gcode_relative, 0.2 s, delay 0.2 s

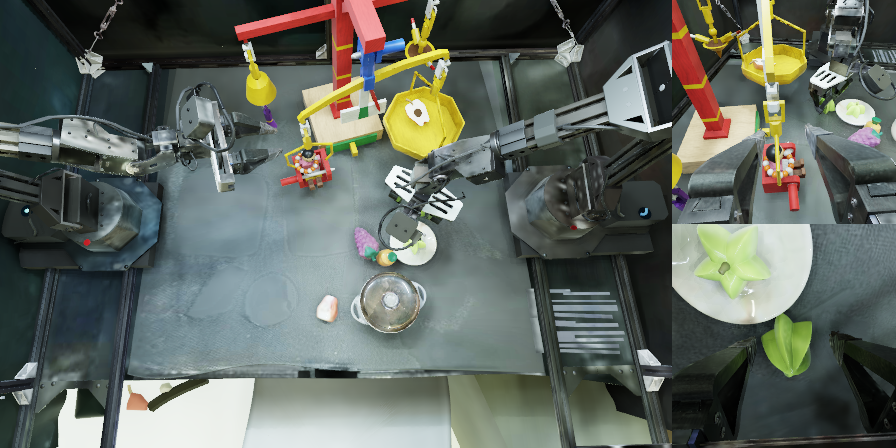R 23 -176 21, 0 2 -100, 56 83 2, 61. L 82 101 219, 24 -94 -25, -97 -25 0, 32. Camera -257 -3 828, 29 0 -96, -2 -100 0

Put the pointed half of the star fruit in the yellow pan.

T1 G91 G1 X0.1 Y0.0 Z0.0 A0.0 B0.0 C0.0 S57.7
T2 G91 G1 X0.0 Y0.0 Z0.0 A0.0 B0.0 C0.0 S31.9
